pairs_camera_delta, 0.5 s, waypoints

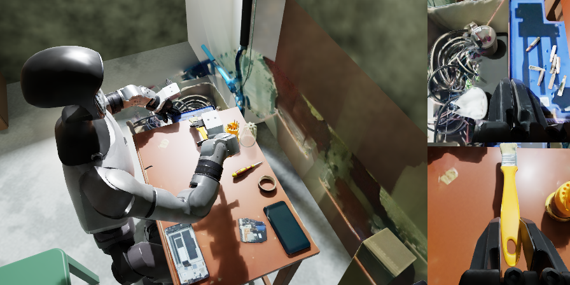R -13 -2 1045, -27 -5 96, 92 -30 24, 18. L -125 -108 1255, 64 24 73, 32 78 -54, 2. Camera 913, 0 -61 -79

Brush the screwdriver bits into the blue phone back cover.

R: position x=+9 y=+99 z=-74 rotation rx=+0.6 ry=-2.4 rz=-1.8 grip=-18 | L: position x=+0 y=+0 z=+0 grip=-2
